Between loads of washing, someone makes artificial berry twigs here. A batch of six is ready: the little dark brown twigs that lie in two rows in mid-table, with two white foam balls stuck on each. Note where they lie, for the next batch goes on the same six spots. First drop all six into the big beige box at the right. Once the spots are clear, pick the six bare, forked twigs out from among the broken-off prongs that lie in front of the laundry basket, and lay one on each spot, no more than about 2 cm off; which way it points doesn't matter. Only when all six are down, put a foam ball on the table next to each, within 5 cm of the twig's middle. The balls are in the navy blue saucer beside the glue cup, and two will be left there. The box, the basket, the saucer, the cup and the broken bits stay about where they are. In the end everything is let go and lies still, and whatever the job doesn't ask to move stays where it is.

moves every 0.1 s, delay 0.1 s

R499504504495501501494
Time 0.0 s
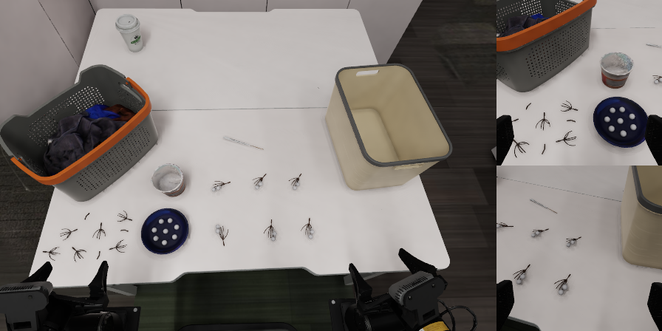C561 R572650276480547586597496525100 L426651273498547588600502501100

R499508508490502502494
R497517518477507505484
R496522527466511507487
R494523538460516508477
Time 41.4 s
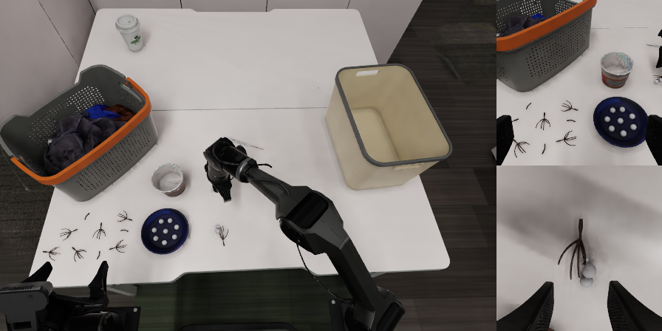C561 R487707343489599511535514407039 L426651273498547588600502501100

R500500496
R500500497
R501500498
hold
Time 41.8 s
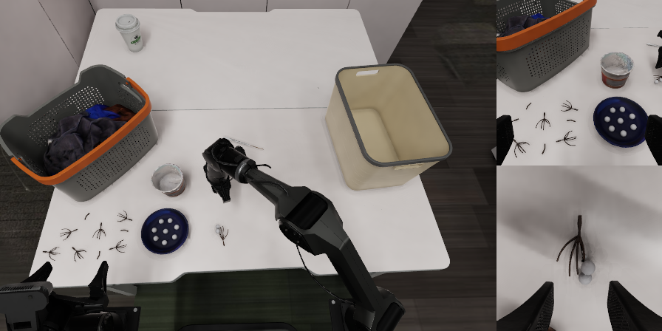C561 R486707343489599511535514408039 L426651273498547588600502501100

hold
R500507500
R499514502
R498520503
R498523503
R497518504
R497513504
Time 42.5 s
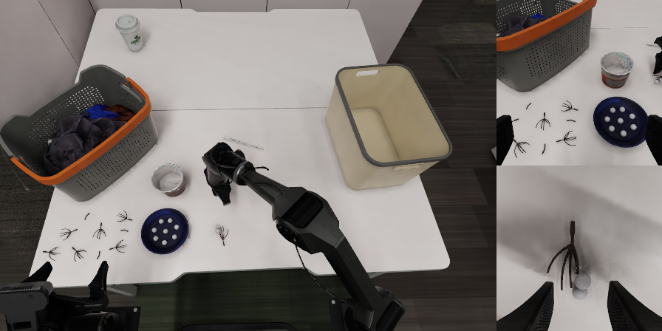C561 R486712342491599510536512407039 L426651273498547588600502501100

R498507504
R499505503
R499502503501500501495
R499501503501500501495
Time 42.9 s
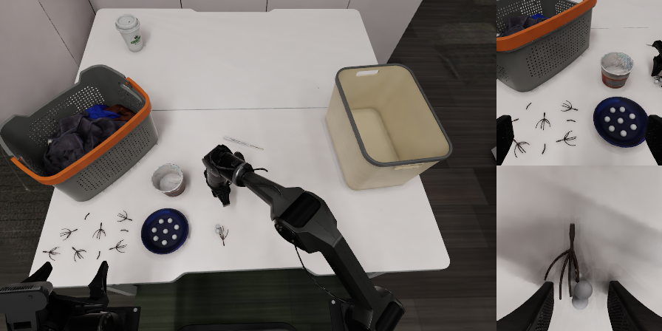C561 R486715343491599510536513407038 L426651273498547588600502501100

R500501502501500501492
R500502502500500501492
R500502502500500500492
R501501501500500500492
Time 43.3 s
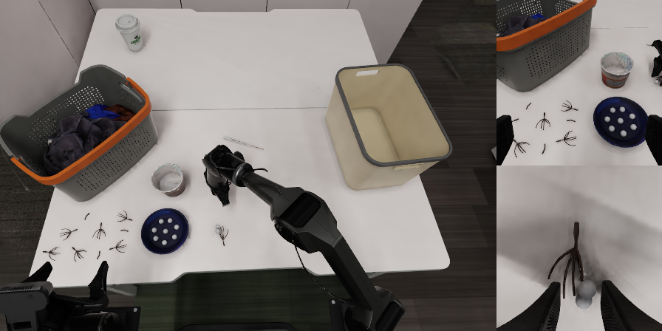C561 R485715343490599511536514408028 L426651273498547588600502501100

R500501500500500500492
R500500500500500500492
R501492499500500500495
R502484498500500500495
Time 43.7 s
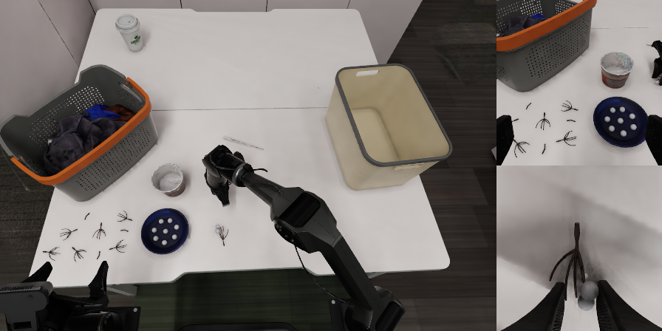C561 R485715343490599510536513408023 L426651273498547588600502501100

R506475497500500500506
R509467498
R507474498
R505485499
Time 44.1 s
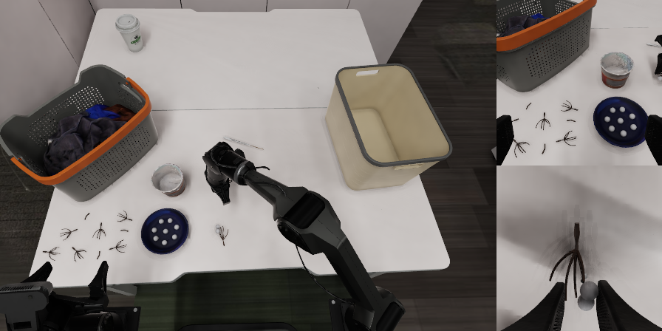C561 R486709343489599511536514408023 L426651273498547588600502501100

R505493499
R504496499
R504496499
R504495499
R503496499
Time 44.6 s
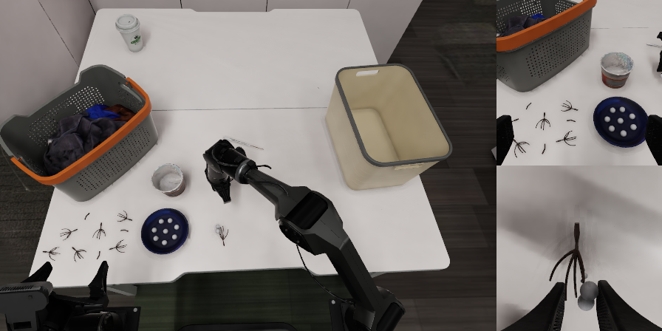C561 R486708343489599511536514408023 L426651273498547588600502501100

R502497500
R501498500
hold
hold
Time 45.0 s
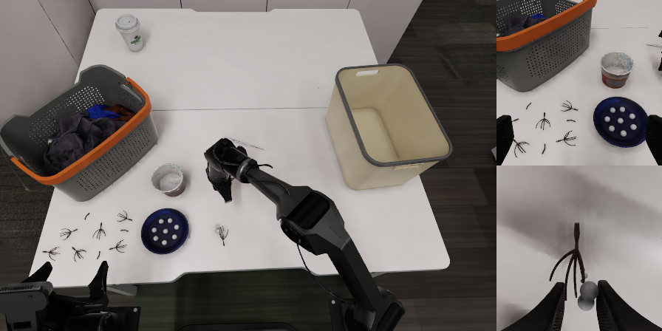C561 R487707343490599511536514408023 L426651273498547588600502501100

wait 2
R506496502
R513492504
R528476509502501501500
R540462513504500501500
R540444515506497502500
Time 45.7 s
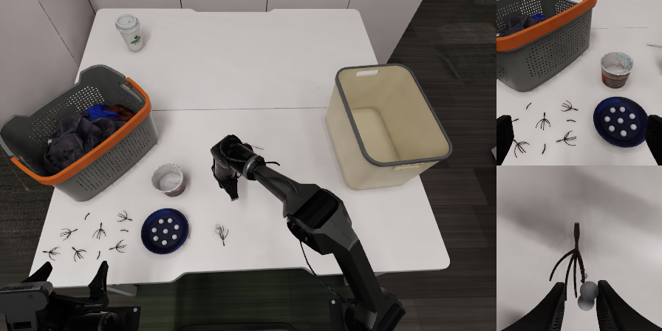C561 R494702344490599511536514408023 L426651273498547588600502501100

R536432514508494503500
R532425512512492503500
R531424509514490504500
R538431511515491502500
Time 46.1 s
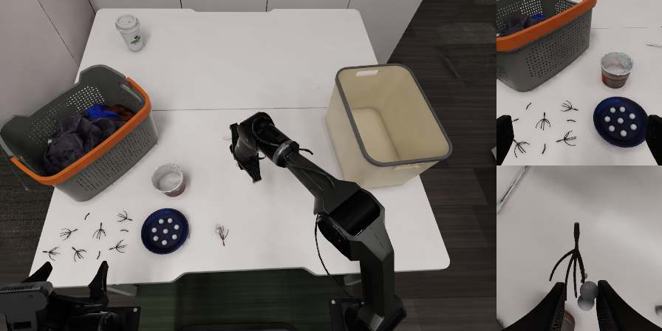C561 R505679349485597520540525412022 L426651273498547588600502501100

R548438515515492500500
R560452519513495498500
R569462522512497495500
R575474524510499493500
